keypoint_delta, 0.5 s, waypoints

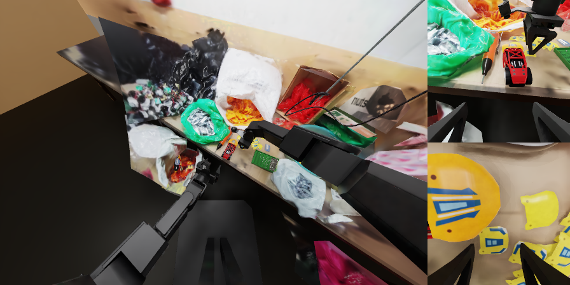R 186 658 366, -6 100 4, 54 0 84, 51. L -5 609 220, 45 34 83, 88 0 -48, 74. Base. Camera 681, 0 87 50, 100 0 0

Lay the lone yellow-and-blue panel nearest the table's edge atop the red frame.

R500504500497500498501499506 L500500500504500498496500502 B500500500
